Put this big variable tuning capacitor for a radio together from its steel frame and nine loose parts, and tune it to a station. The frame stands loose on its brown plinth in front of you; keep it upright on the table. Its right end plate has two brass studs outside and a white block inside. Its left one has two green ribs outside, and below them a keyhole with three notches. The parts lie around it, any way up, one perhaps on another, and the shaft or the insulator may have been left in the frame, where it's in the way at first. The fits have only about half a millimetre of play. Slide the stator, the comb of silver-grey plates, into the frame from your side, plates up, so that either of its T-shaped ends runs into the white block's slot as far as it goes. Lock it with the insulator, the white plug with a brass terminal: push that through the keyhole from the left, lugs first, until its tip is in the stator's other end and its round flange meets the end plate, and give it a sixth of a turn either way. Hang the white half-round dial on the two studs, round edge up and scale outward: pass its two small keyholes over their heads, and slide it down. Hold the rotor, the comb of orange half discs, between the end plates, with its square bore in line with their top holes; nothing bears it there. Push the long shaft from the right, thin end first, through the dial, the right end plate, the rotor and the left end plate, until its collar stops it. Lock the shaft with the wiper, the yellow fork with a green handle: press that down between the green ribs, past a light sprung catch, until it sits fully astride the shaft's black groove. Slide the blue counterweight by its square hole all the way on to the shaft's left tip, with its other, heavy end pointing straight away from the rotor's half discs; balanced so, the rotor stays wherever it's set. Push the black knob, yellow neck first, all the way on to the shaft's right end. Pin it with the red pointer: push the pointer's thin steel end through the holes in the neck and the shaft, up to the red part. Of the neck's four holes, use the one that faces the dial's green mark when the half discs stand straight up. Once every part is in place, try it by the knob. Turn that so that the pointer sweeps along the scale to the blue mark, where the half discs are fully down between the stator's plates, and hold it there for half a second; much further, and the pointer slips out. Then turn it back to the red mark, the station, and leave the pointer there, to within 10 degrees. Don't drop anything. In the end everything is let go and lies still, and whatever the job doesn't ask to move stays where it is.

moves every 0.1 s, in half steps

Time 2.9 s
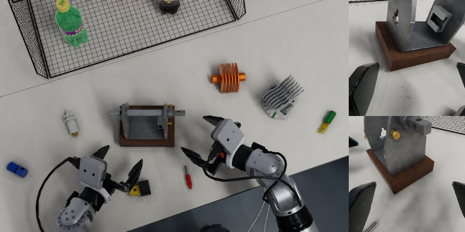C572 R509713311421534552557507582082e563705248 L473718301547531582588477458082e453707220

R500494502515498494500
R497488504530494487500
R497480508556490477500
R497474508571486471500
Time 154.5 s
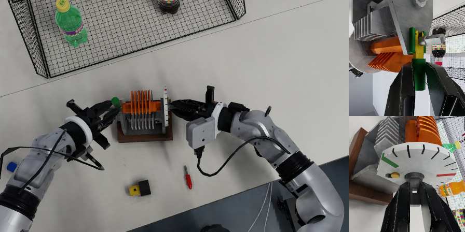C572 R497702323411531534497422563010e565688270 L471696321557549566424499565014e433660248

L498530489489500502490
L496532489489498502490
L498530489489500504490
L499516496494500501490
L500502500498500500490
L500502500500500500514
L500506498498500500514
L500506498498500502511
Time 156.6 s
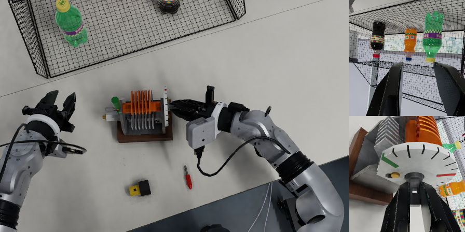C572 R497702323411531534497422563010e565688270 L443690326515551585401510511033e431657243

L364518491478414482505
L373536470471416479507
L382546455467418479500
L401560436461422476506
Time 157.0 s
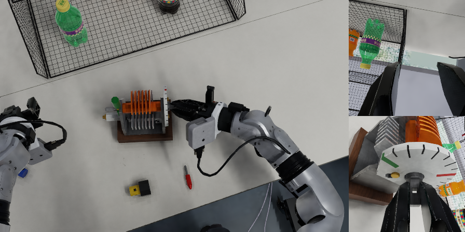C572 R497702323411531534497422563010e565688270 L422695321480565573410517460041e431657244

L413570423456424473500
L436578409448430469500
L450584397444434469500
L476584397445444467500
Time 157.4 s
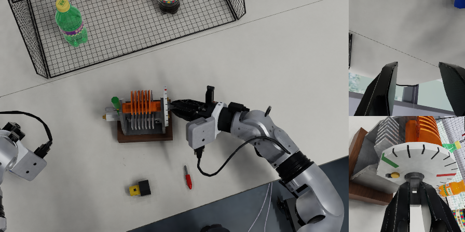C572 R497702323411531534497422563010e565688270 L411708306469586540437512424044e432659246

L493582404446452467500
L505570430459468475500
L506558452472478483500
L500534474485488492500
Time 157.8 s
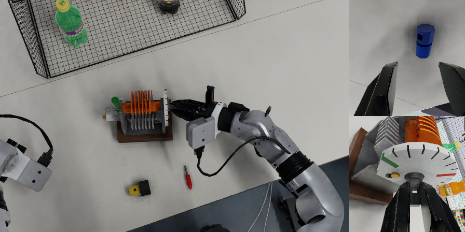C572 R497702323411531534497422563010e565688270 L412718297476596516452503412044e433662248

L496518485492494497500
L492506489
L493506491
L493506491
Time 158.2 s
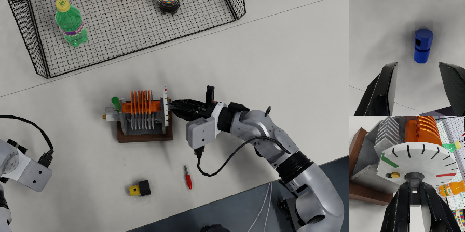C572 R497702323411531534497422563010e565688270 L412720296478597514453502411044e434663249

L493506491
L495504493
L497502495
hold
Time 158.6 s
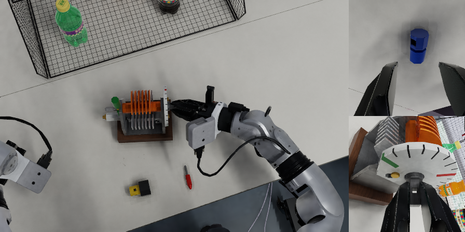C572 R497702323411531534497422563010e565688270 L412720295477597512454500411044e434664249

hold
hold
L496514501
L492524501500498502500
L488528502
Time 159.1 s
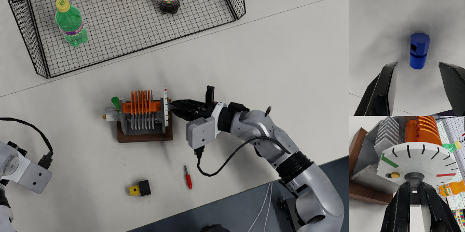C572 R497702323411531534497422563010e565688270 L411723295478597512455500411044e434665250

L488522502
L488518502
L492510499
L492510499498498502500
